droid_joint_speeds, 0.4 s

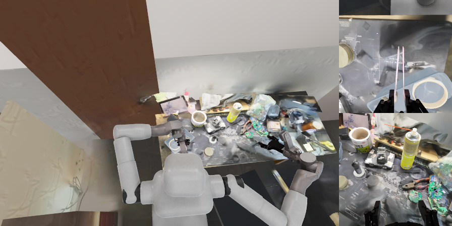R joints -75 49 85 -96 45 17 71, 263 -557 257, 71 37 -60, 48 -88 2, 70. L joints -99 11 113 -95 -9 -9 -57, 321 -69 97, -8 -19 -98, -7 98 -19, 18. Camera -94 43 1344, 49 -1 -87, -7 -100 -2

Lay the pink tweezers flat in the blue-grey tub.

[0.00, 0.00, 0.00, 0.00, 0.00, 0.00, 0.00, 0.00, 0.07, 0.00, 0.01, 0.30, 0.37, -0.86, 0.23, 0.84]
